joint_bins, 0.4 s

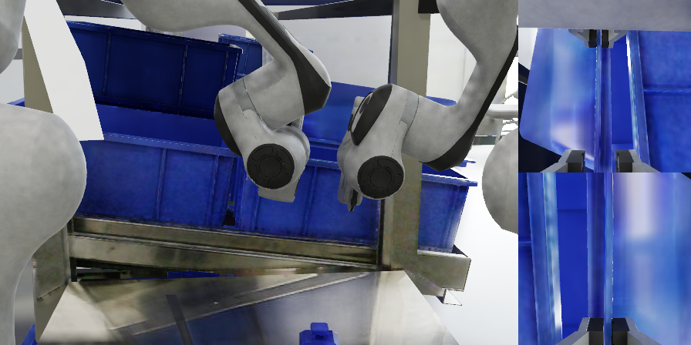R joints -27 23 39 -129 -163 120 121, 658 -204 217, 100 -8 -3, 2 -15 99, 5. L joints -7 33 -30 -112 157 124 -7, 632 -81 234, 97 -24 -6, -2 16 -99, 24. Camera -470 73 451, 97 -8 -24, -8 -100 0

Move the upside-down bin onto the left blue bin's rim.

128 128 128 128 128 128 128 0 128 130 129 133 128 131 130 79
